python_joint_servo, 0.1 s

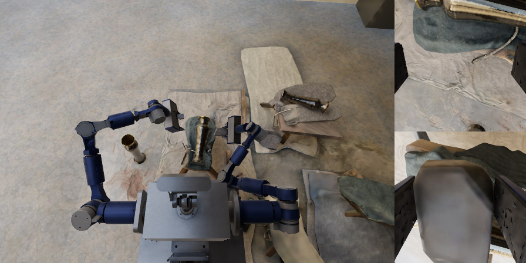R joints -64 124 117 -113 -16 106 61, 512 -200 389, 39 30 -87, -92 5 -40, 50. L joints -32 82 22 -82 -117 56 17, 509 63 511, 26 -32 -91, -96 -14 -23, 76. Camera -120 -44 1502, 50 1 -87, 0 -100 -1
right.servo_j([-1.123, 2.157, 2.046, -1.975, -0.274, 1.851, 1.065])
right.gripper.move(0.050)
left.servo_j([-0.553, 1.432, 0.390, -1.426, -2.047, 0.986, 0.302])
left.gripper.move(0.076)

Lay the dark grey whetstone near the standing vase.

right.servo_j([-1.108, 2.173, 2.027, -1.949, -0.295, 1.845, 1.086])
right.gripper.move(0.009)
left.servo_j([-0.545, 1.488, 0.382, -1.357, -2.065, 1.016, 0.344])
left.gripper.move(0.077)
